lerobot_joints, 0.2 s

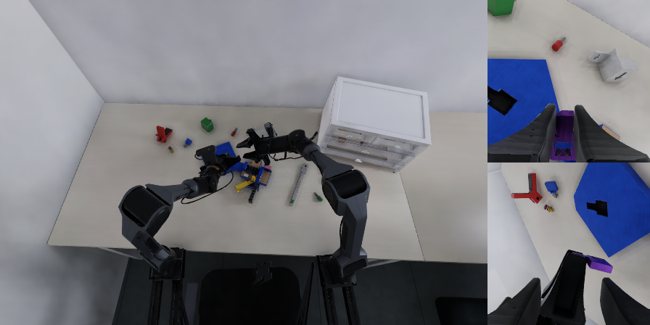R joints 16 117 -80 75 50 0, 386 40 162, 12 84 -53, -38 -45 -81, 45. L joints -38 100 -40 -41 -24 -5, 383 110 120, 80 -20 -57, 8 -90 44, 13. Camera -93 13 992, 46 2 -89, 3 -100 -1
{"right_j1.pos": 15.5, "right_j2.pos": 117.2, "right_j3.pos": -80.2, "right_j4.pos": 75.0, "right_j5.pos": 50.4, "right_j6.pos": 0.2, "right_grip.pos": 46, "left_j1.pos": -37.7, "left_j2.pos": 99.9, "left_j3.pos": -40.1, "left_j4.pos": -41.1, "left_j5.pos": -24.3, "left_j6.pos": -4.5, "left_grip.pos": 13}

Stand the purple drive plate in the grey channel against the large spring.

{"right_j1.pos": 15.5, "right_j2.pos": 117.1, "right_j3.pos": -80.2, "right_j4.pos": 75.1, "right_j5.pos": 50.3, "right_j6.pos": 0.2, "right_grip.pos": 47, "left_j1.pos": -40.7, "left_j2.pos": 99.9, "left_j3.pos": -39.6, "left_j4.pos": -46.8, "left_j5.pos": -32.6, "left_j6.pos": -2.2, "left_grip.pos": 0}
